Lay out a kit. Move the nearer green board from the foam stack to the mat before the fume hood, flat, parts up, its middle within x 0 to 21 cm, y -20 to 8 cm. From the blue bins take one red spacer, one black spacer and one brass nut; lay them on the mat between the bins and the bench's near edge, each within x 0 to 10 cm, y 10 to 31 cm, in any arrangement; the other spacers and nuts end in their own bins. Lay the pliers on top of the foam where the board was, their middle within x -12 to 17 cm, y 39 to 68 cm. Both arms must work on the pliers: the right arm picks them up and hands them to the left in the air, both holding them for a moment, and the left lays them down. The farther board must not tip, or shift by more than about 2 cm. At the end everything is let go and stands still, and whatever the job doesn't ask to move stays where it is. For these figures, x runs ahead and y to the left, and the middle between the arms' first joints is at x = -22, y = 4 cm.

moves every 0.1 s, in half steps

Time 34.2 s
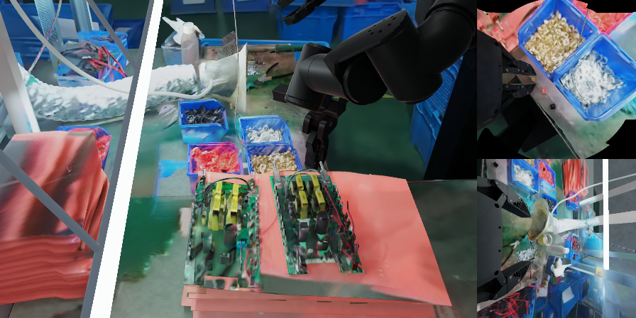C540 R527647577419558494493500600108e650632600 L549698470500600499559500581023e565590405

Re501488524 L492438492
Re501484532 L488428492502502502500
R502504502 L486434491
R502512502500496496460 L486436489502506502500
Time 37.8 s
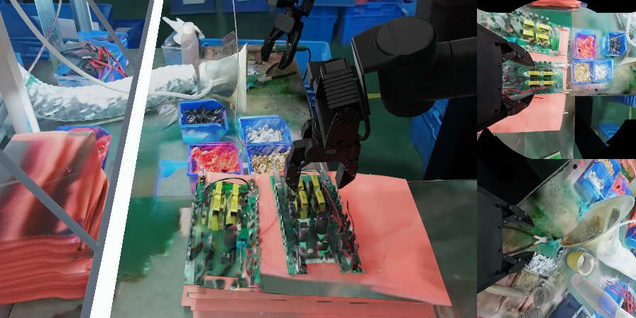C540 R527692587463587466434501575068e623605635 L536652403499597526600499505075e619566383

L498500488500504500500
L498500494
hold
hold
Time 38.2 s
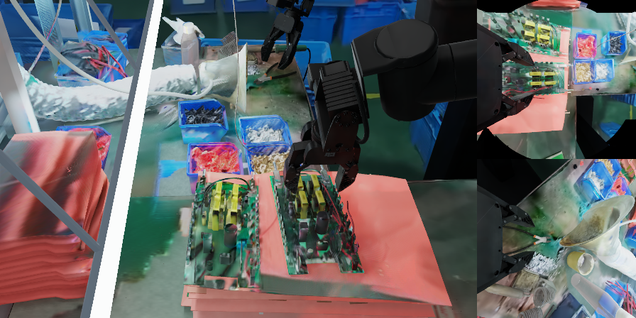C540 R527692587463587466434501575068e623606635 L536652401499597526600500504075e619566383

hold
R496518500 L500518504500498500500
R494536500502498500500 L496534506500496500500
R498528496 L500526504
R500520494 L500522504
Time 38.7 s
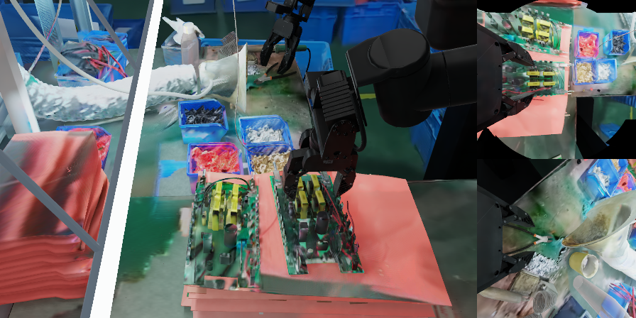C540 R527697588463587467433499574068e623608634 L535656402499597526600500505075e617567383

R498520498 L498526506
R500524498 L500526508
R500514498 L502516504
R500504496498498500460 L500512502
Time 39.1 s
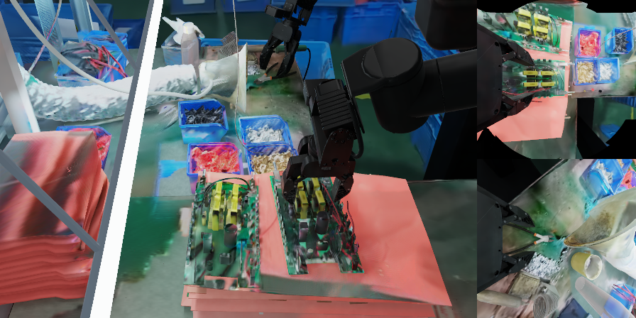C540 R526700587463587467433500574063e622609633 L535661403499596526600499505075e616567383

R500500496498498500460 L500512502
R502502500500500500460 L500514502
R502502502500500500461 L500514502
R502500502500500500463 L498514504
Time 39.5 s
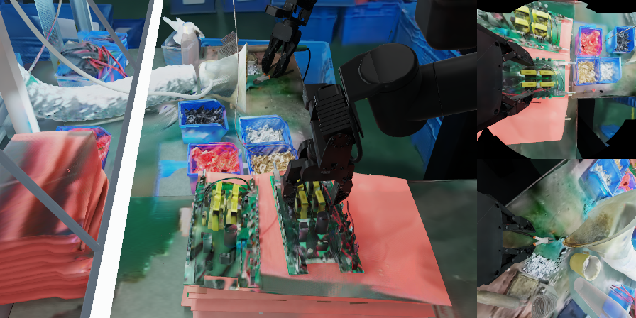C540 R526700587463586466432500574038e623609633 L535663404499596526600500505075e615568383

R502500502500500500463 L498510502
R502498502500500500463 L500504500500500500460
R500496500 L500500500500498502460
R500496500 L498500500500500502460
